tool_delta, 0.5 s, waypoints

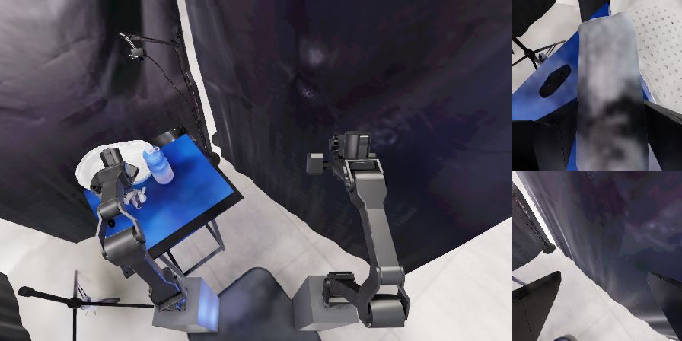R 228 663 479, -2 64 76, 100 2 2, 85. L -503 854 459, -48 86 19, 21 -10 97, 48. Camera 951, -1 84 55, 100 1 0

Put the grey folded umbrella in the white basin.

R500500500500500500500 L560548491500500500483
